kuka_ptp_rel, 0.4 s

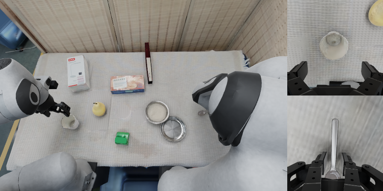R joints -7 14 -16 -153 16 165 -13, 370 -428 21, 0 1 -100, -93 -36 0, 25. L joints 29 -38 -13 -169 -9 123 -24, 251 330 181, -15 -4 -99, 6 -100 3, 85. Camera 77 -85 859, 40 4 -92, 6 -100 -2

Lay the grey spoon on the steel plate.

R: PTP_REL {A1 0.26, A2 -0.07, A3 -0.23, A4 -0.05, A5 0.33, A6 -0.16, A7 -0.24}
R: GRIP(24.7)
L: PTP_REL {A1 0.10, A2 0.00, A3 -0.04, A4 0.00, A5 0.00, A6 0.00, A7 0.00}
L: GRIP(84.6)
